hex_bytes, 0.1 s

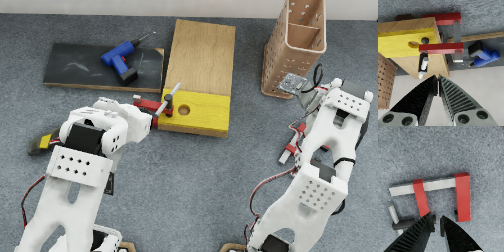R 256 499 227, 6 100 2, 62 -6 78, 4. L -68 404 207, 16 80 59, -97 1 25, 0. Camera 560, 5 91 42, 100 -5 0

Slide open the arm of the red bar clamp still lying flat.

7EA80980C8037FF7F7F3B800800800800800800FFF
